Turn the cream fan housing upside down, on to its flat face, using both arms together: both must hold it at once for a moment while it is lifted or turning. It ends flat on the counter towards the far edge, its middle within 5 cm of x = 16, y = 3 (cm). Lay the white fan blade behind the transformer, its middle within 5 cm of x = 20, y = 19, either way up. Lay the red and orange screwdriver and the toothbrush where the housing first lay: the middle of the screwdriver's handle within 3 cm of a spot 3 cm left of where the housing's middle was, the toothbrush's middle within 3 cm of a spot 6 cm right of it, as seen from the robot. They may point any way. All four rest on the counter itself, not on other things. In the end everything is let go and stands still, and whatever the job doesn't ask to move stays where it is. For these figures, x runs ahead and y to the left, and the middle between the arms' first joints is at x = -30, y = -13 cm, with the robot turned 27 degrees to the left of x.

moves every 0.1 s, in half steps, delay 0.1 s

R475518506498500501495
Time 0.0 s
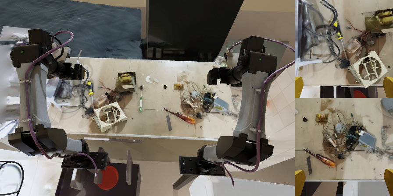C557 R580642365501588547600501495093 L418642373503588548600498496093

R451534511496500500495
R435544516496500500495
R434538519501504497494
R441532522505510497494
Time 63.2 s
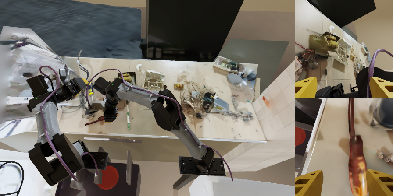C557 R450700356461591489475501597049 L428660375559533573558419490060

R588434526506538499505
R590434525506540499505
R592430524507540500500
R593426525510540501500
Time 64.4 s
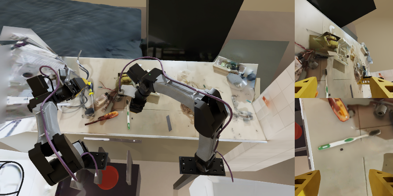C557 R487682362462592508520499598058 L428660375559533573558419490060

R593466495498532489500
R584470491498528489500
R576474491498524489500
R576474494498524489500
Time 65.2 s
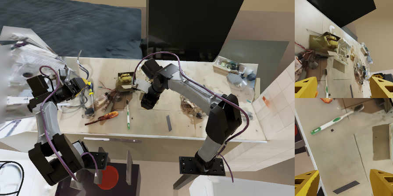C557 R501677363466593512535500594058 L428660375559533573558419490060

R558480491499518491500
R555480490501518490500
R554478488502518492500
R548480487502516492500
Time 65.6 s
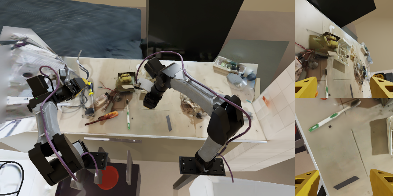C557 R503676363468594513538500592058 L428660375559533573558419490060

R544482487500514493500
R540486489500512493500
R539486490500512493500
R536486490501510495500
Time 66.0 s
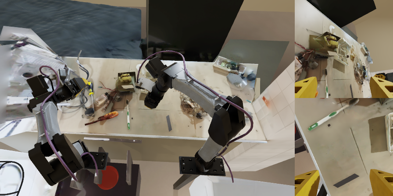C557 R505676363468594514539500592058 L428660375559533573558419490060

R535486488501510495500
R531488490501510495500
R519492493501506495500
R511500498
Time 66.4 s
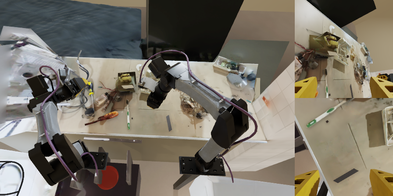C557 R508673362470594516543498590058 L428660375559533573558419490060

R504504500
hold
hold
hold
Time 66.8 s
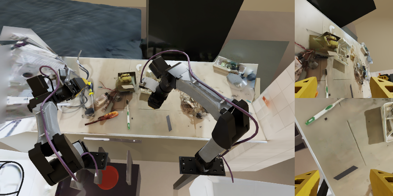C557 R509674362472595516543498590058 L428660375559533573558419489060

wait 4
R471516502499488503500
R444528504499478503500
R430538505498472504500
R409542508499464505500
R398534513503460512500
R395520517508460516500
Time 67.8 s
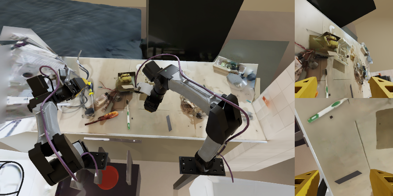C557 R502683360475597507533502595058 L428660375559533573558419489060

R389516518509458518500
R385516519507456519500
R388516519507458519500
R389522514504458518500
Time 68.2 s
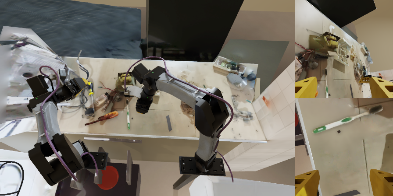C557 R490688362472596502516502599058 L428660375559533573558419489060

R388524512504456518500
R391520510504458518500
R390524508504456518500
R393524504501458518500
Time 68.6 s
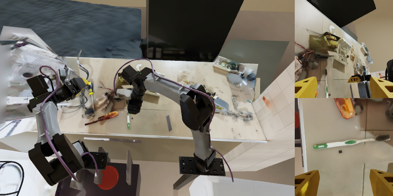C557 R478694363469595497499503600058 L428660375559533573558419489060

R397524504501460518500
R420516499499468514500
R433514494498470513495
R439510495498472513495
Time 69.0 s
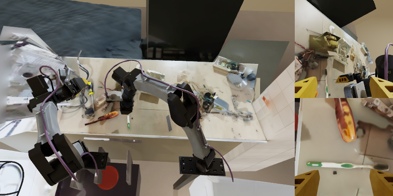C557 R467697365466594494485501599056 L428660375559533573558419489060

R440512494497474511500
R448518487495476508500
R457518484494478506500
R462516481494480506500
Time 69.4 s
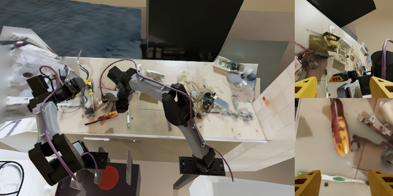C557 R461699367464593493477499597054 L428660375559533573558419489060

R465512481494482506500
R466512483493482504500
R465512484493482504500
R468514482493484504500
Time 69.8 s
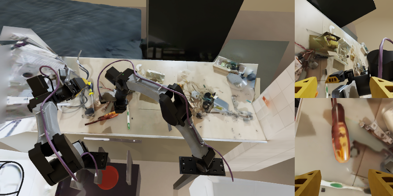C557 R458700367463593492473498596054 L428660375559533573558419489060

R476514480493486504500
R480510479492488502500
R481508481493490504500
R482508483493490504500
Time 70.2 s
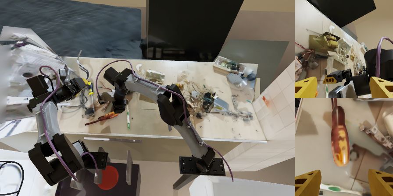C557 R457700367464593491471498596054 L428660375559533573558419489060

R482510483493490504500
R482510483493490504500
R483508484495492503500
R491504489497496502500
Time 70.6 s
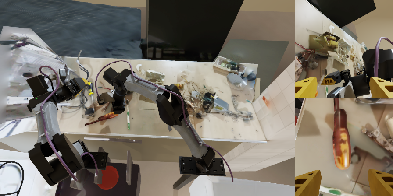C557 R456702365463592488469500595054 L428660375559533573558419489060

R494498494
R498496501
hold
hold
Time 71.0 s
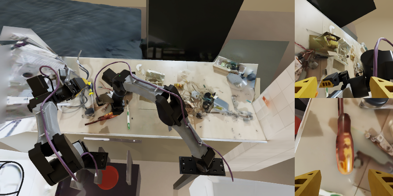C557 R455701364462592487467500595054 L428660375559533573558419489060

R503502501
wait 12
R492530498
R481558495500498500500
R478558495
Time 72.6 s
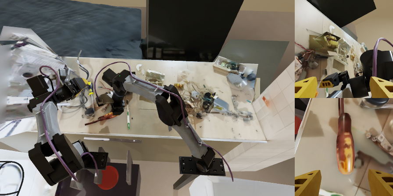C557 R455703364464592485467502594053 L428660375559533573558419489060

R467560496
R464556499
R463548501505500504500
R466546502505502504500
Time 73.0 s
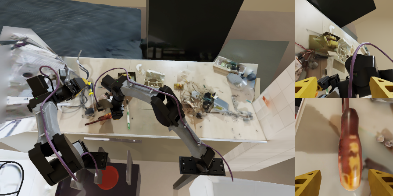C557 R453712362465592484466504594053 L428660375559533573558419489060

R472538503505502504500
R476526507506502506500
R479520508505502504500
R482520509505502504500
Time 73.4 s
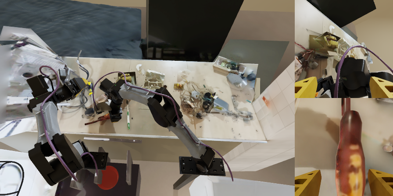C557 R451716361464592484466503594053 L428660375559533573558419489060

R483518506
R483514506505502504500
R484510505505500504495
R487510506504500502495
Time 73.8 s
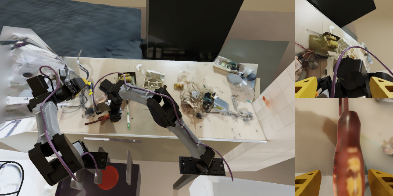C557 R450717361464592484466503594051 L428660375559533573558419489060

R489512505504500502494
R489512505504500502494
R490508503504500502494
R493504504503502501494
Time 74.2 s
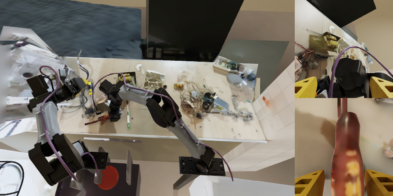C557 R449718361463592485466502594043 L428660375559533573558419489060

R498502504503502501494
R499502503500502500494
R501502502500500500494
R502500499500500500494
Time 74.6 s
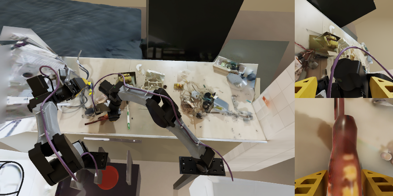C557 R448718362463592486467501594035 L428660375559533573558419489060

R502500499500500500494
R502500499500500500495
R502500499499500498495
R502500499500500500507
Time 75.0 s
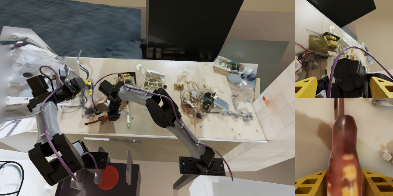C557 R448718362463592486467501594035 L428660375559533573558419489060

hold
R503460501
R503420501
R503420501
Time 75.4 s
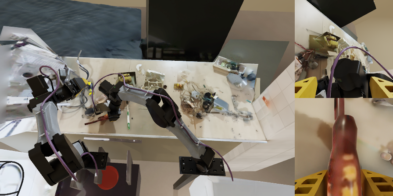C557 R449718362464592486467501594035 L428660375559533573558419489060

R499426503
R503450498
R505456497
R502454499
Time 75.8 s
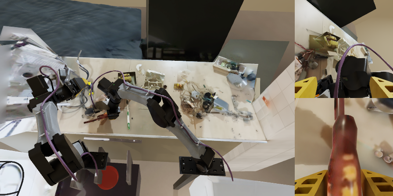C557 R448714362464592486467502594035 L428660375559533573558419489060

R498454501
R497456502
R495460503
R497468502
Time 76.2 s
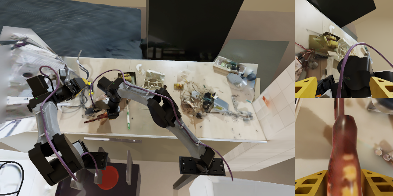C557 R449712362464592485467502594035 L428660375559533573558419489060

R498474501
R495478503
R497486502
R497496502
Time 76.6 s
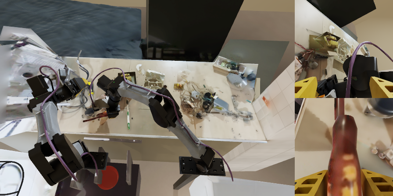C557 R448709362463592486467500594035 L428660375559533573558419489060

hold
R498504501
R498504501
hold
R500504500
R500504500
R500506500
R499506498
R499506498
R499504498
R502506499
R501506497
R476508491499502498500
R450512484
R440532483499504498500
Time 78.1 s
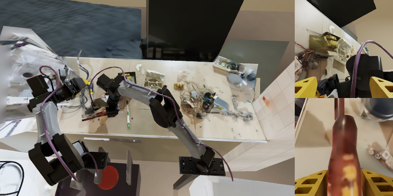C557 R445705363460591488467498594035 L428660375559533573558419489060

R451570474495504491500
R483596475491506485500
R498592489493506485500
R506570499495506489500
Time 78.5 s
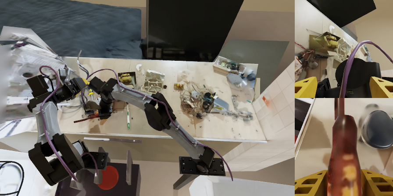C557 R438710359460591487467500594035 L428660375559533573558419489060

R507558500499504491500
R505560501500504493500
R505560501500504493500
R502548503501502495500
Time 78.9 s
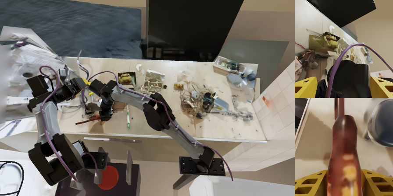C557 R439714359462591485468502595035 L428660375559533573558419489060

R499538505
R499536505
R499536505
R499536505502502496515
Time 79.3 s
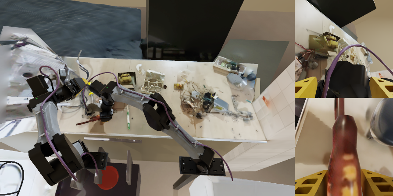C557 R439714359461591486468501595035 L428660375559533573558419489060

R500536504502502496515
R504534502501502495510
R507532500500502493500
R508524498499502494500
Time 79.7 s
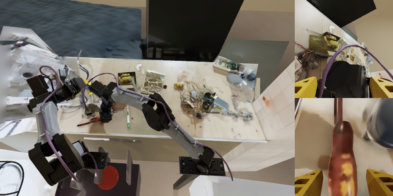C557 R438717360461591487469500595049 L428660375559533573558419489060

R505512497
R508470498501500502500
R510438501503500505500
R515408502504502507500
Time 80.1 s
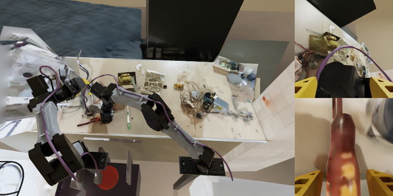C557 R439718360462592487469501595049 L428660375559533573558419489060

R521378504506506510500
R527372507506520510500
R535378507503534510500
R535404507502546508500
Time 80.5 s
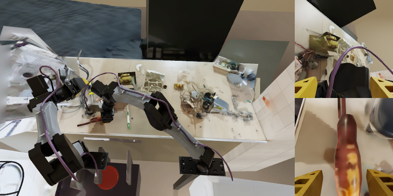C557 R443710358462592489475501597049 L428660375559533573558419489060

R529428513501552506500
R524444516503556505495
R520446521504558507495
R520442521505558509495
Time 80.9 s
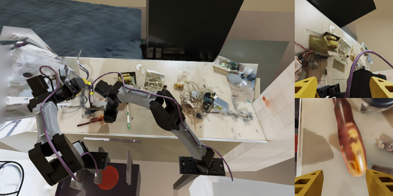C557 R450710358465594497500504600045 L428660375559533573558419489060

R518434522508558509500
R516432518509558511500
R515434517508556509500
R517438513508556509500
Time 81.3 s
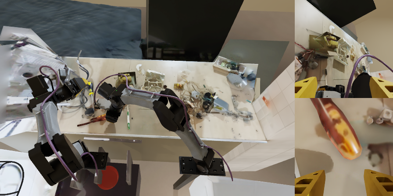C557 R455710359468595505527504596043 L428660375559533573558419489060

R518442515507556508500
R522444513507558508495
R520442514507558508495
R522442513507558508500
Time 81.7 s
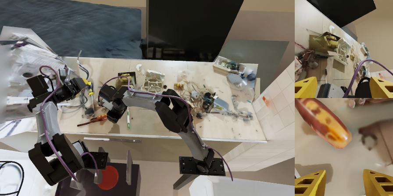C557 R459710359474596513552503585039 L428660375559533573558419489060

R524442513507558508500
R528444511506556506500
R530446510505556504500
R533448508505558504495
